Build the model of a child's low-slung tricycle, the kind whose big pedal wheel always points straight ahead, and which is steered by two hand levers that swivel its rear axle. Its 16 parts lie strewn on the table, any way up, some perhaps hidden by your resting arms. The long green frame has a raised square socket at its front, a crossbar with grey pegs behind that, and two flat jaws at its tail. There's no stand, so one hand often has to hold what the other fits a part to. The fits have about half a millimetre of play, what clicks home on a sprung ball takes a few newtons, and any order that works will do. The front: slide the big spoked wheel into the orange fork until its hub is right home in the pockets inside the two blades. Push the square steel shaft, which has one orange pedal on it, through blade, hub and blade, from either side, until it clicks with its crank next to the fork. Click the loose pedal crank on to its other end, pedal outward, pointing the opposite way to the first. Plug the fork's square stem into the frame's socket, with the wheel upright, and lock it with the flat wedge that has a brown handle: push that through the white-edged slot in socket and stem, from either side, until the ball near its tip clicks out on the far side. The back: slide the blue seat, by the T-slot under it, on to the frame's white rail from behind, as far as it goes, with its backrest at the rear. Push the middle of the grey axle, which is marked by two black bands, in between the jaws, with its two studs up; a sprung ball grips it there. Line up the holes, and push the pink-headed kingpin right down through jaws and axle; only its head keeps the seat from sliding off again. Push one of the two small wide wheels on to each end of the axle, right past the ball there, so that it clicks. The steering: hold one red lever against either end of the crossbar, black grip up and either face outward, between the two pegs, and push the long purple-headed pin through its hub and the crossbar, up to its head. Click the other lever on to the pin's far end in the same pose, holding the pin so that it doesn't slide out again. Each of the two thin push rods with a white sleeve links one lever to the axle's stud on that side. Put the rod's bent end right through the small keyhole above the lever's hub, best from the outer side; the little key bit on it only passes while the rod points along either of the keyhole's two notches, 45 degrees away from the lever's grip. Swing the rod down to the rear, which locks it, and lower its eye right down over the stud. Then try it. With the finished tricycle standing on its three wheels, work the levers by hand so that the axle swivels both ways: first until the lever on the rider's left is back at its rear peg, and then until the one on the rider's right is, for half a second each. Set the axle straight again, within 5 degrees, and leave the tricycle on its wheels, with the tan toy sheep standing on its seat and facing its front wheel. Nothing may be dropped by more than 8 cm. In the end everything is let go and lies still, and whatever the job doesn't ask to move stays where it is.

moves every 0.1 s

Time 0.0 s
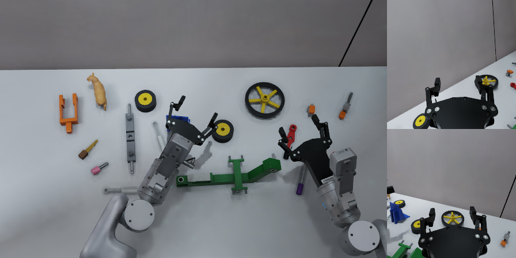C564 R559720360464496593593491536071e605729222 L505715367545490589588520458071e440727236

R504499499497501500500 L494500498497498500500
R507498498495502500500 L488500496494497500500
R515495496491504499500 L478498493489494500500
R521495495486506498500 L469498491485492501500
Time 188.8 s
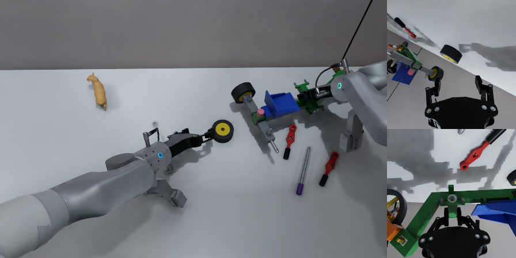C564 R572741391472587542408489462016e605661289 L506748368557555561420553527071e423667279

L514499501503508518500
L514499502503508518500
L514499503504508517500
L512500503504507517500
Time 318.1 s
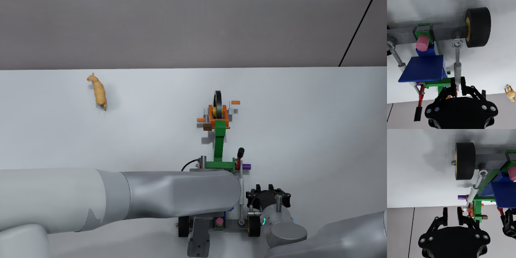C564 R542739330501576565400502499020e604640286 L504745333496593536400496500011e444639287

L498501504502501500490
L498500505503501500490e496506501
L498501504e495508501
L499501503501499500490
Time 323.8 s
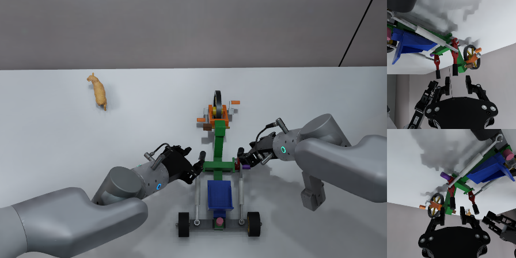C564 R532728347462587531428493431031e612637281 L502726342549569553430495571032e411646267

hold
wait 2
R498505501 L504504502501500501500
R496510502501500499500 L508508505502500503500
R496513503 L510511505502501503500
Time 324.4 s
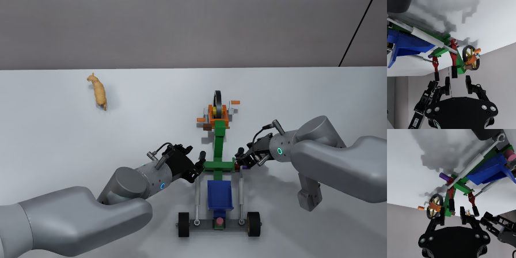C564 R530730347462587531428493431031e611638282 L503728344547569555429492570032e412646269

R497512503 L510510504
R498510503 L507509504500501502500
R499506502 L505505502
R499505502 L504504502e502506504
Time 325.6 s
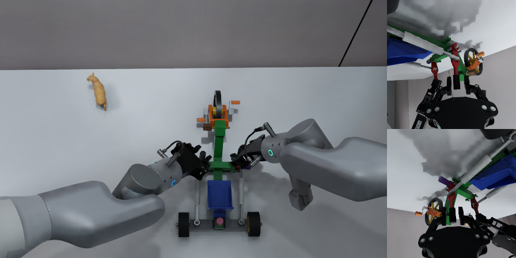C564 R528736349463587531428494431024e607641285 L507733347546570555430490571025e417649274

R501500500500500500495e503504500 L502500499500500500495
R501500500500500500495e504504499 L502500499500500500495
R502500501500501500495 L502500499500501500495
R502500501500500500495 L501500499500501500495
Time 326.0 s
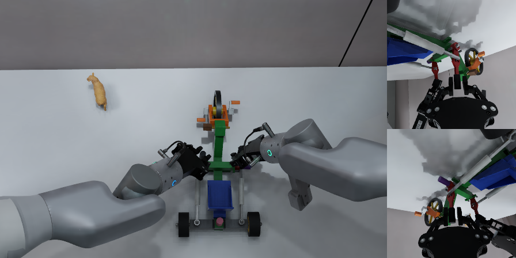C564 R528737349463588531428494431017e607642285 L507733347546570555430491571018e417649274

hold
hold
hold
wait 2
R501500500500500500495 L500500500500500500495
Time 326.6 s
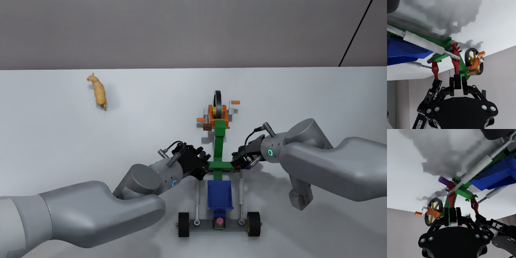C564 R528737350463588531428494431014e608642285 L507733347546570555430490571015e417649274

R500500500500500500495 L500500500500500500495
R500500499500500500495 L500500500500500500495
R500500499500500500495 L500500500500500500495
R500500499500500500495 L500500500500500500495
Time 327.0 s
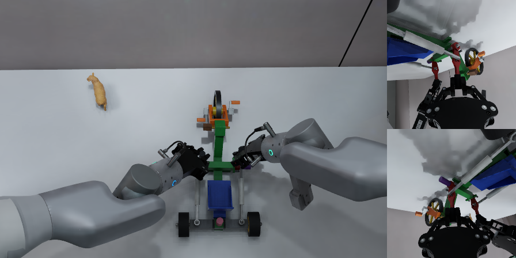C564 R528737350463588531428494431013e608642285 L507733347546570555430490571013e417649274

R500500500500500500509 L500500500500500500495
L500500500500500500509
hold
hold
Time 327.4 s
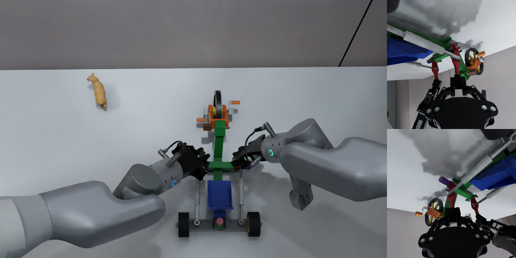C564 R528737349463588531428494431013e608642285 L507733347546570555430490571013e417650274

hold
R500500501498500500500 L500500498503500500500
R500501502495500500500 L500500497506500500500
R499502505492500500500 L499502493509500500500
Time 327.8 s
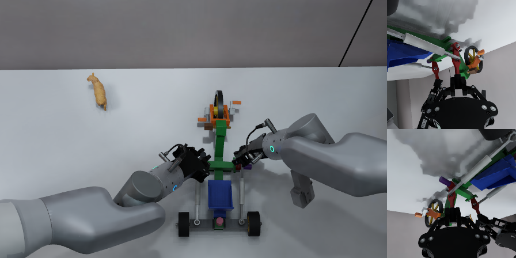C564 R529737350463589527428491431013e606643286 L508733346546566559431485571013e416650274

R498502506490500500500 L499503491512500500500
R498502507489500500500 L499504490512500500500
R498503507488499500500 L499504490512500499500
R499503507488499500500 L499504490512500499500e493520495
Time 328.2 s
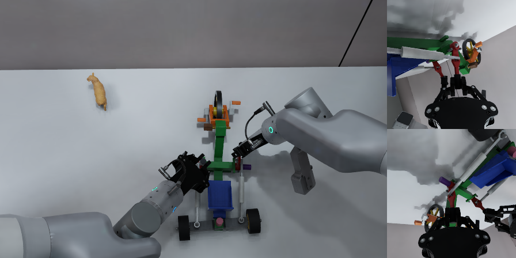C564 R528737352462592511429479433013e599645289 L508734343547553571431472567013e415654273

R499503507490500500500 L498505490510500500500e493521495
R499503505494501500500 L499505493506499499500
R499503505494500500500 L499505494506500499500
R499503504492499499500 L499505493508500500500
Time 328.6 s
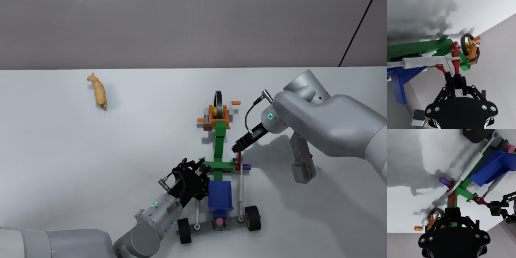C564 R528738354462592501429471436013e592648291 L507734340547543577431464563013e413661271

R499503505493500499500 L499505493507500500500
R499503504494501500500 L500505494506500500500e497517496
R500503504494500500500 L500505495506500500500e496518495
R499502502497500499500 L498505497
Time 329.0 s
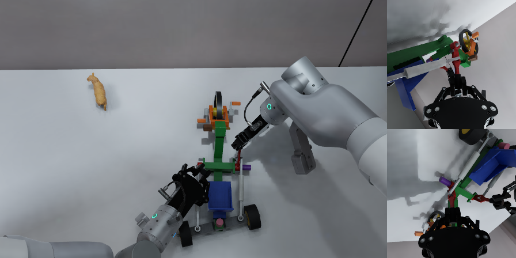C564 R528739355462592492429466438013e585652293 L508735339548535581431458559013e413666271

R499502502 L498504499
L498503499
L498502499
L498502499
L499502499
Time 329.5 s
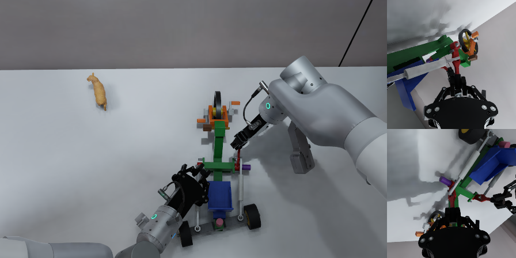C564 R528739356462592493429466439013e584653293 L507735339547535581431458559013e412666271

L499502499
L499502499
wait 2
R500500498503500500500 L500501501497500500500
R500499497505500500500 L500500503494500500500
R502497493508500500500 L500498505491500501500
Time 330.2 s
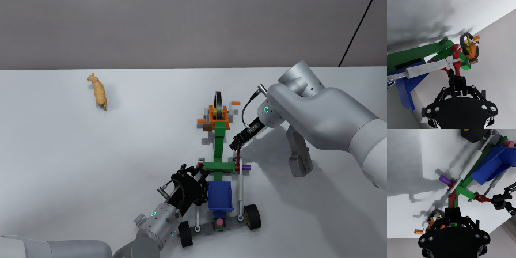C564 R528739356463593499428471437013e588650292 L507736339547541578431462561013e412665270

R501495492511500500500 L501494508490500500500
R501495489512500501500 L501492509489500500500
R501495489512500501500 L501492511489500500500
R501496488512499500500e524487489 L501492512490500500500
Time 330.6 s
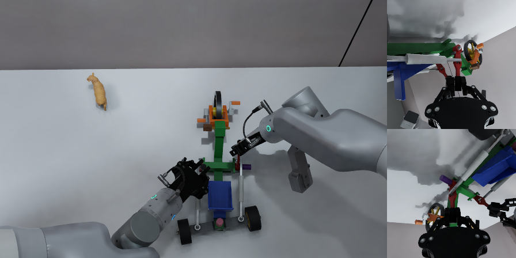C564 R528737353463591517428483432013e600645289 L507735341547555569431474567013e412660270

R501497488511499500500 L501492512490499500500
R501498488511500500500 L502493512490500500500
R502498488512501500500 L503493512490500500500
R501499488511500500500 L502494512490500500500
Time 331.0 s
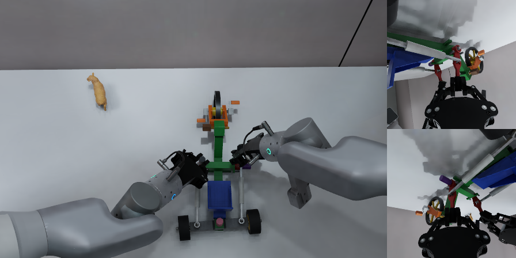C564 R527736350463587534428497431013e608642285 L507735344546567559430486570013e413656272

R501499488511500500500 L503494512490500500500
R502500489512500501500 L502495512490500500500
R502500488512500501500 L503495512490500500500e510497508
R502501488511501500500 L502496512489500500500
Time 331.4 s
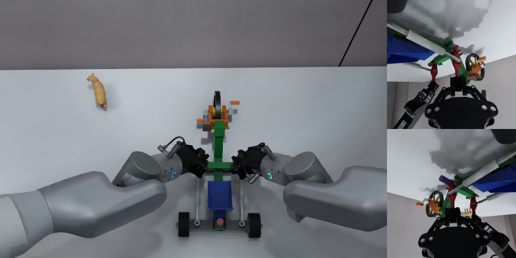C564 R528736347463578550428510431013e613643283 L507735347546576546430499571013e417654275

R501501489511501500500 L503496513489500500500
R501502489511500500500 L503497513490500500500
R501503489511500500500e510515498 L503497513490500500500
R501503489511501500500e510519499 L503498512490500500500
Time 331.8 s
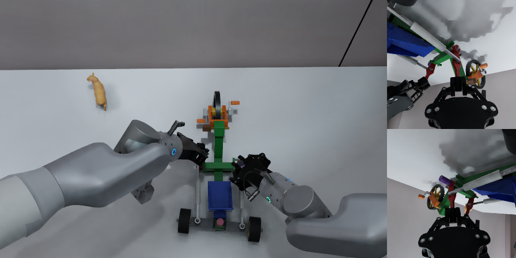C564 R527737344464568564428524434013e615647283 L507735351546583531430512570013e423653279

R501503490510501501500 L503498512491500500500
R501503493506500501500 L502498510495500500500
R502503494506501501500 L502498509495500500500
R502502494508501501500 L502499509493500501500
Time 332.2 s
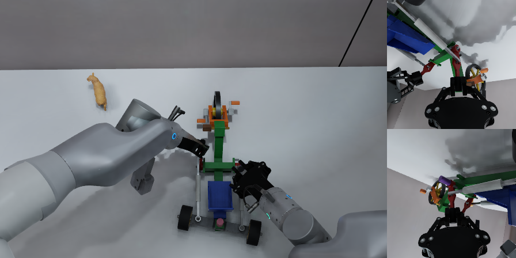C564 R528737342464559572428531438013e616652283 L507736353546586520430521568013e428652283

R501503493506500500500 L502499510495499501500
R500503495505500500500e504516499 L502499509496499500500
R499502495506500500500e505519499 L502499507495500500500
R501502496 L502498507
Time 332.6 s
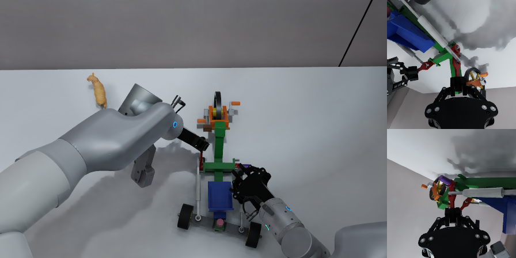C564 R528738340464552577428537441013e616657283 L507737354546588513429527566013e433653285

R501502497 L502498506
R501501498 L501497505
R501501498 L501497504
R501501498 L501497504
R501501498e506507497 L501497504
Re505507497 L501497504
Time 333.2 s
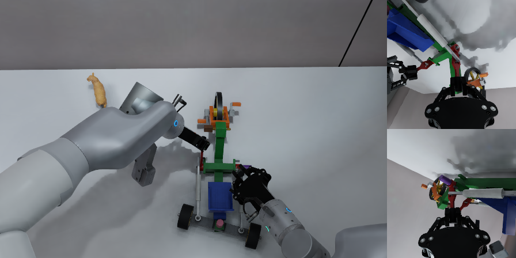C564 R528738340464551578428537442013e617658283 L507737354545588512430527566013e434653286

L501498503e502494500
L500498503e502494500
L500498502
L500498502
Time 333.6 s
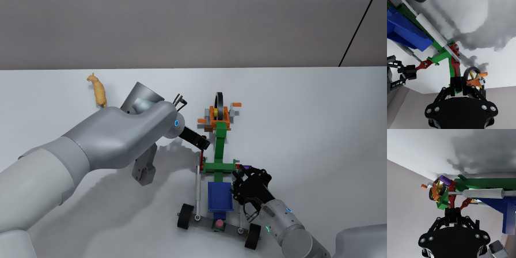C564 R528738340464552578428537442013e618659283 L507737355545588513430526566013e435652286

hold
hold
hold
hold
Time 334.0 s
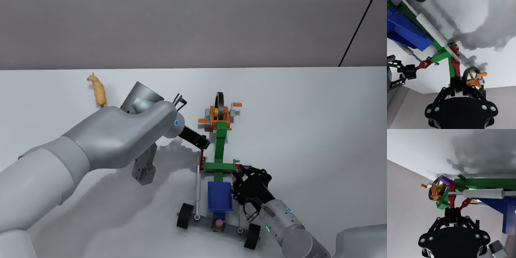C564 R528738340464552578428537442013e618659282 L507736355545588513430526566013e435651286

hold
hold
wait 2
R500500501497500500500 L501499498503500500500
R500499503494500500500 L501499497505500500500
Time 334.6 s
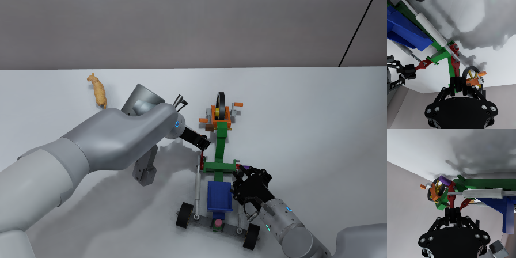C564 R528738340464554576428535440013e618658282 L508736355545588516429524567013e433651285

R500497506491500500500 L500498494508500499500
R500496508489500501500 L500497492510501499500
R501495510488500501500 L499497490510501499500
R502495511488500500500 L500498490511501499500
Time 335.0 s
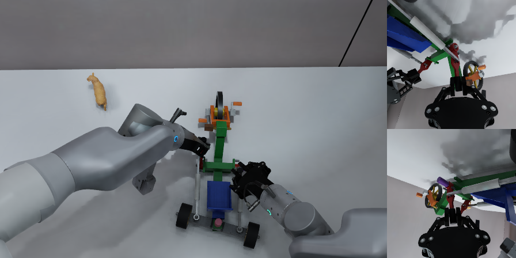C564 R527738341463567564428523434014e619654281 L508735353546584529430513570014e426651281

R502495512489500500500 L500499489511501499500
R502496512489501501500 L500499488510501499500
R502497512489501500509 L500500487510501500500
R501497512489500500500 L500501487509501500500
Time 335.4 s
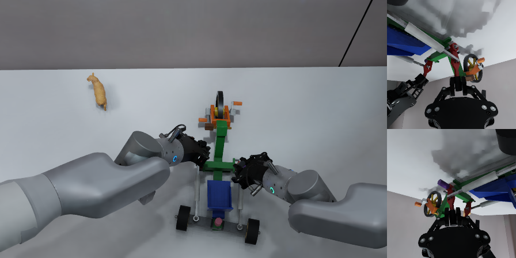C564 R528738344462578550428510431014e618651281 L507734351546578543430502572014e420652277

R499496510495500500500 L500502490505501500500
R499495511495500500500 L500503490505501500500
R498496510492500500500 L500504490508501500500
R498494511495501500500 L500504490505500499500
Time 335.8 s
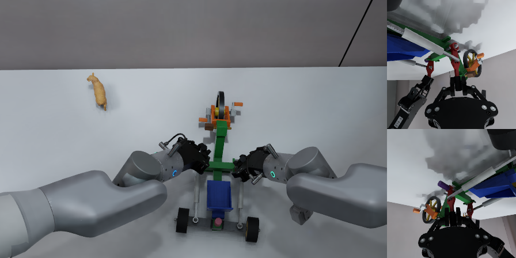C564 R529739345462583540428501430014e616650283 L508733349547572551431494572013e417653274

R498494510497500500500 L500504490503500500500
R498495510496500500500 L500504491504501500500
R499495509 L500504493
R498494508e500502501 L500504494
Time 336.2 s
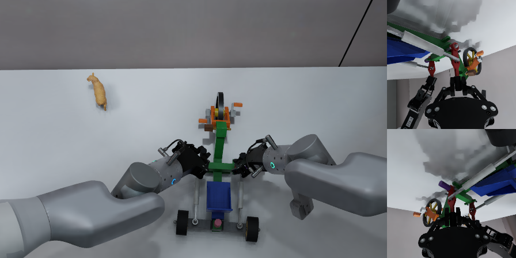C564 R529739346462586535428497430014e614649284 L507733348547569555431491572013e415654273

R498494506 L500504496
R499495506 L500504496
R500495507 L500503496
R501495507 L500503496
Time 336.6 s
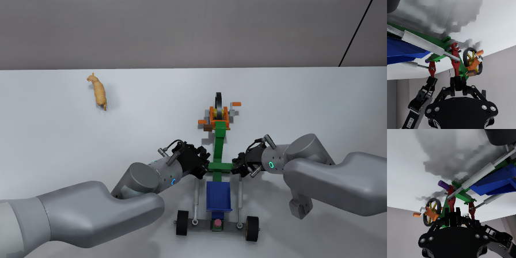C564 R528738347462585535429497430014e614650284 L507734347547569555431491572013e415654273

R500496505 L500503496
R500497503 L500502497
R501498502 L500502498
hold
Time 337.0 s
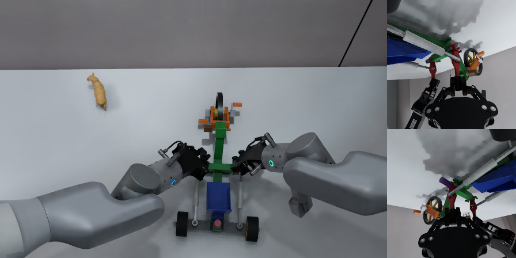C564 R528737347462585536429498430014e614650284 L507734347547570554431491572013e415654273

hold
hold
R501499501500500500518 L500500499500500500518
R501498500500500500518 L499498498500500500518
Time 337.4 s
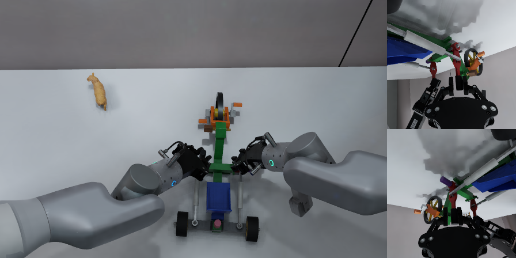C564 R528737348462585537428498430024e614650283 L507734346547570554431491572023e415654273

R503494497500500500512 L497495496500500500512
R504492495 L495492496
R506484491 L490486492
R509478488 L487481487
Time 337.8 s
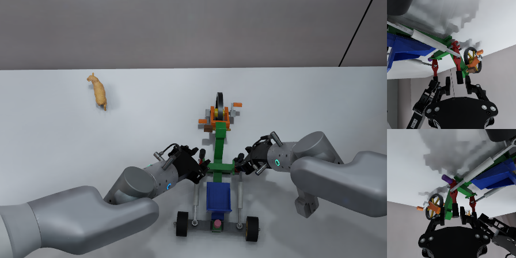C564 R531732346462585537428498430031e617647281 L505730343547570554431491572030e412653270

R507480491 L489482489
R505486493 L491486492
R502493494 L489494502500496500514
R500498497 L486501511499493500514
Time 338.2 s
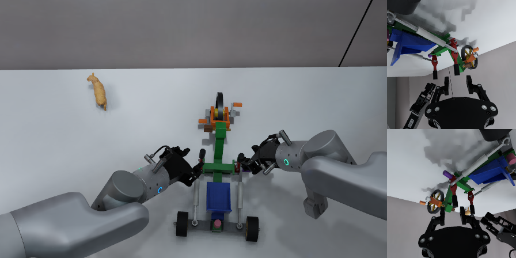C564 R533727344462585537428498430031e620645279 L501726341546570555429492570039e408651265

R499501497 L479506519499490499508
R500501498 L474508523499487499500
R500501498 L475508522499488499500
R499501498 L477508522499488499500
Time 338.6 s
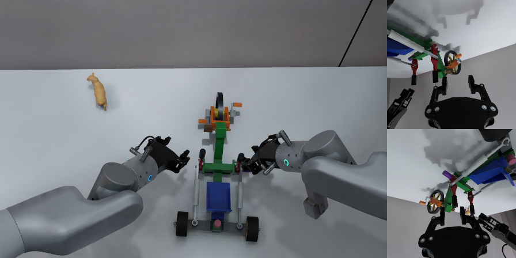C564 R533727344462585537428498430031e620645279 L491729350537570561418494557043e408653265

R499501498 L474509524498486499500
R499501498 L477508522498488500500
L477508523499488500500
L476508524499487499500
